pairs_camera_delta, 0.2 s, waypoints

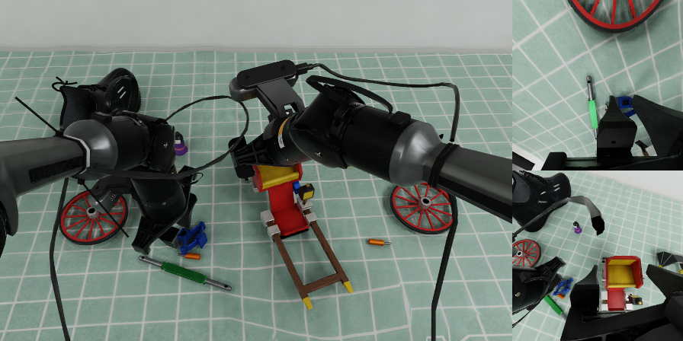R 22 -31 611, -23 7 97, 93 -28 24, 91. L -126 96 633, 4 61 79, 39 -74 55, 30. Camera 577, 1 -63 -77

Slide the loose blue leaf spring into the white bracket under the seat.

R: position x=+1 y=+1 z=+13 rotation rx=-0.5 ry=+0.3 rz=+0.5 grip=+1 | L: position x=+4 y=+3 z=+9 rotation rx=+1.1 ry=+1.0 rz=-0.5 grip=+1
